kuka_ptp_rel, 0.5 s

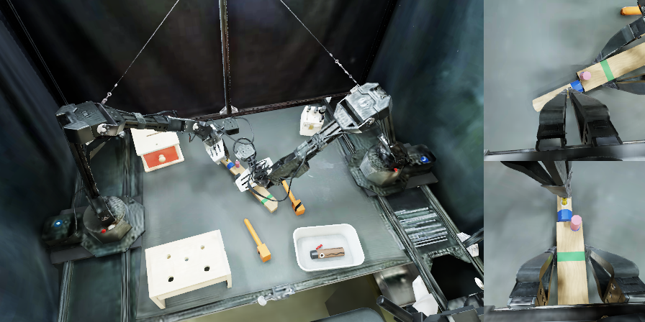R joints 4 29 13 -62 48 112, 97 15 19, 63 30 -71, 45 -89 2, 41. L joints 27 9 28 -25 25 41, 168 58 54, 4 -51 -86, -100 -9 1, 0. Camera -510 150 905, 60 -13 -79, -22 -97 -1

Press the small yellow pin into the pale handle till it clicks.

R: PTP_REL {A1 0.00, A2 0.05, A3 -0.11, A4 0.16, A5 0.08, A6 0.00}
R: GRIP(25.2)
L: PTP_REL {A1 -0.01, A2 -0.44, A3 -0.58, A4 -0.40, A5 -0.26, A6 -0.02}
